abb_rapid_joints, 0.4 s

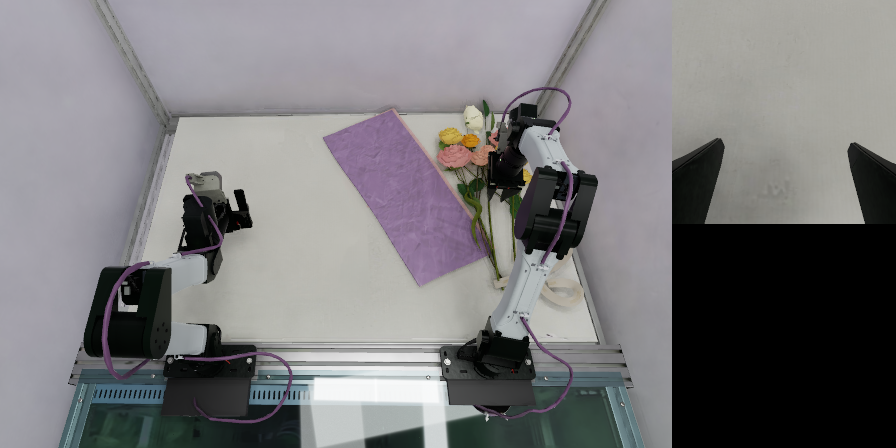R joints -11 125 102 -58 0 -3, 415 -390 57, 16 -3 -99, 13 99 -1, 27. L joints -2 78 20 36 -3 -6, 361 299 90, 93 2 -37, 5 -100 8, 87. Camera -172 7 950, 49 2 -87, 1 -100 -2
T_ROB_R: MoveAbsJ [-11.0,124.6,101.6,-57.7,0.1,-3.5], vmax, fine, tool0;
T_ROB_R: g_MoveTo 27.2;
T_ROB_L: MoveAbsJ [-1.8,78.4,20.5,36.0,-2.7,-6.3], vmax, fine, tool0;
T_ROB_L: g_MoveTo 86.8;

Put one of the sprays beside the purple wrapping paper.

T_ROB_R: MoveAbsJ [-11.3,125.3,100.4,-55.1,-0.8,-4.0], vmax, fine, tool0;
T_ROB_R: g_MoveTo 28.0;
